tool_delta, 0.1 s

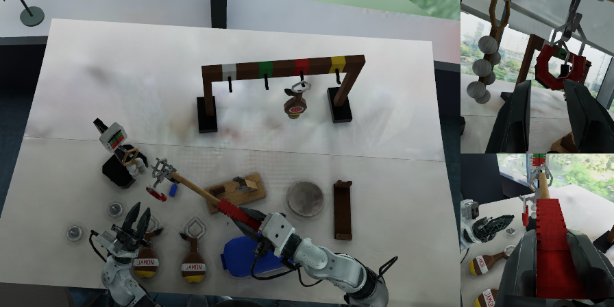R 27 846 196, -83 16 54, 54 -2 84, 22. L -201 983 244, 39 -39 83, 81 -28 -52, 27. Camera 1132, 1 93 37, 100 -1 0

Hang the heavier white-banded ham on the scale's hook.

R500500500500500500478 L502498492502500500501
